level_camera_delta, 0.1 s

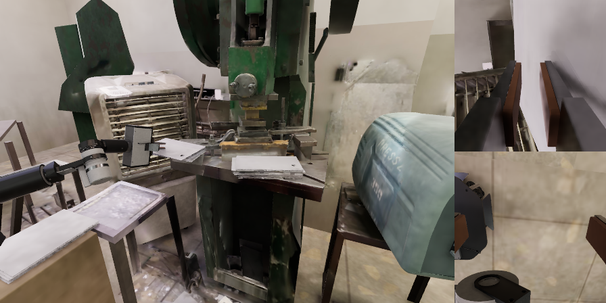R 543 203 -1, 1 100 -1, 94 -1 -33, 74. L -265 283 827, 42 29 86, -14 96 -26, 11. Base. Head 19 20. Camera 358, 0 35 94, 100 0 0

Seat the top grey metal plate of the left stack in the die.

R500500500 L498497497499500500501 B500500500
